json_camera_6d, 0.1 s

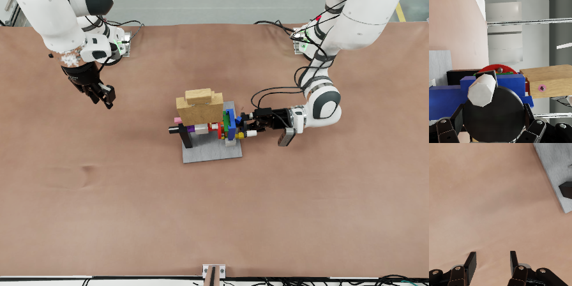R -357 -129 725, -4 49 87, 92 37 -16, 48. L 99 -74 838, -99 11 -2, -2 -38 -92, 77. Camera 932, -2 -34 -94
{"right": {"position": [-0.357, -0.129, 0.725], "rotation": [0.398, -0.794, 0.460, 0.917, 0.365, -0.162], "gripper": 0.048}, "left": {"position": [0.099, -0.074, 0.838], "rotation": [0.106, 0.917, -0.385, -0.024, -0.385, -0.923], "gripper": 0.077}}

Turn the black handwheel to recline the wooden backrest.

{"right": {"position": [-0.357, -0.129, 0.725], "rotation": [0.398, -0.794, 0.460, 0.916, 0.366, -0.162], "gripper": 0.048}, "left": {"position": [0.099, -0.074, 0.838], "rotation": [0.105, 0.917, -0.385, -0.025, -0.385, -0.923], "gripper": 0.036}}
